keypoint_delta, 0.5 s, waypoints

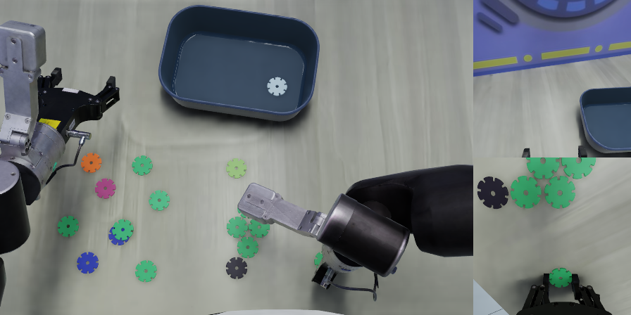R 132 845 83, 0 100 0, 50 0 87, 31. L -216 701 312, 13 57 81, 99 1 -17, 69. Camera 858, -1 96 28, 100 1 0

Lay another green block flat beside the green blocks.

R491480504503500507496500495
